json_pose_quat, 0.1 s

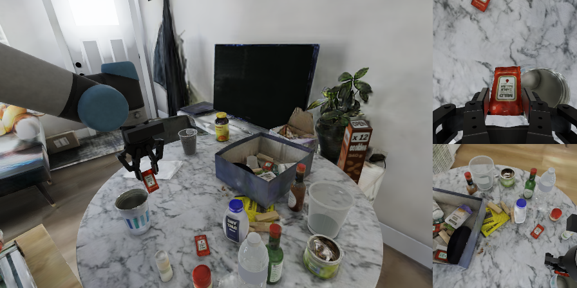R 401 78 205, -1 -6 -100, -99 15 0, 37. Camera 150 -422 551, 67 59 -46, 64 -77 -5
{"arm": {"position": [0.401, 0.078, 0.205], "rotation": [0.023, 0.651, -0.759, 0.021], "gripper": 0.037}}

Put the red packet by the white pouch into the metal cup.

{"arm": {"position": [0.396, 0.081, 0.207], "rotation": [0.015, 0.650, -0.760, 0.015]}}
